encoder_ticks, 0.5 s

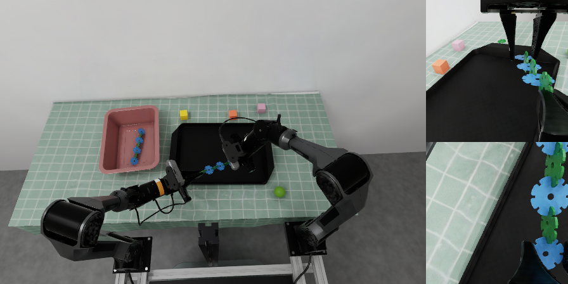R joints 25 98 -60 29 50 -102, 265 -73 118, 0 40 -92, 93 34 15, 31. L joints -21 84 -14 51 -58 -11, 211 55 147, 39 -87 -30, -92 -37 -13, 1. Camera -111 20 932, 49 -3 -87, -8 -100 -1
2337,3162,1367,2373,2620,882,31,1811,3002,1892,2627,1384,1928,1

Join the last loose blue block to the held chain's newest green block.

2360,3161,1359,2367,2619,910,25,1811,3002,1892,2627,1384,1928,0
